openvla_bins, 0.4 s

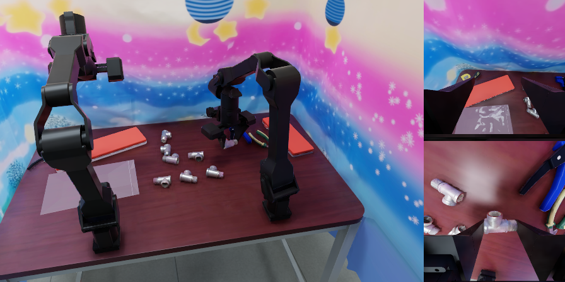R 59 6 1064, 2 83 56, 83 -32 45, 50. L -347 -181 907, -17 6 98, 98 -13 18, 86. Camera 676, 0 -82 -58

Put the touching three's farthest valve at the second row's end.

149 168 97 128 109 116 23 128 128 128 128 128 128 255
